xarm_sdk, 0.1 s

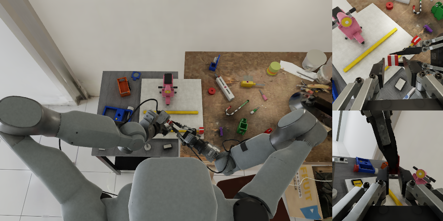R 397 -3 170, 64 77 -1, 72 -59 37, 18. L 391 7 188, 45 -41 -79, -64 -76 3, 32. Camera -7 4 1229, 40 2 -91, 1 -100 -1
right.set_servo_cartesian([397.3, -2.8, 169.9, 92.3, -68.4, 138.3])
right.set_gripper_position(150)
left.set_servo_cartesian([391.0, 7.1, 188.2, 177.9, -37.3, -38.8])
left.set_gripper_position(269)

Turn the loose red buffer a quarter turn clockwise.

right.set_servo_cartesian([397.3, -2.7, 170.0, 92.2, -68.4, 138.5])
right.set_gripper_position(0)
left.set_servo_cartesian([393.5, 6.3, 189.0, 178.2, -37.4, -39.0])
left.set_gripper_position(233)
